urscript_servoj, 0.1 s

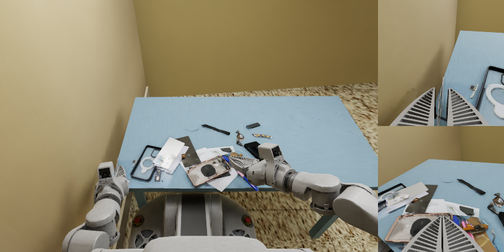R joints -120 -67 13 -136 69 -27 -3, 476 -139 80, 68 54 -50, 54 -83 -15, 0. L joints 119 6 -1 -146 -19 50 25, 474 291 27, 84 18 -50, 21 -98 -1, 20. Camera -58 16 795, 70 0 -71, 0 -100 0
servoj([-2.0863, -1.1609, 0.2187, -2.3684, 1.2122, -0.4748, -0.0577]) # right
rq_move(255) # right
servoj([2.0851, 0.1128, -0.0253, -2.5519, -0.3355, 0.8648, 0.4321]) # left
rq_move(212) # left

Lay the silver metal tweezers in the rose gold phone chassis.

servoj([-2.0863, -1.1609, 0.2187, -2.3684, 1.2122, -0.4739, -0.0575]) # right
servoj([2.0850, 0.1134, -0.0267, -2.5411, -0.3357, 0.8488, 0.4284]) # left
rq_move(211) # left
